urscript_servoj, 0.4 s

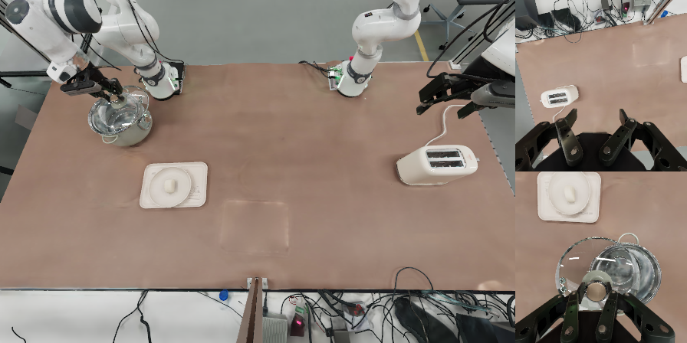R joints 7 -58 -24 -168 -18 111 -6, 252 -587 244, -1 5 -100, 15 -99 -5, 46. L joints 5 -3 -15 -86 1 86 -1, 533 448 515, 3 1 -100, -13 -99 -1, 84. Camera 827 29 935, -34 -2 -94, 0 100 -2
servoj([0.1296, -1.0155, -0.4254, -2.9321, -0.3112, 1.9429, -0.1075]) # right
rq_move(117) # right
servoj([0.0936, -0.0487, -0.2704, -1.5066, 0.0124, 1.5072, -0.0221]) # left
rq_move(1) # left

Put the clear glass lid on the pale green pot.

servoj([0.0052, -1.0051, -0.5434, -2.9153, -0.4621, 1.9585, -0.2299]) # right
rq_move(238) # right
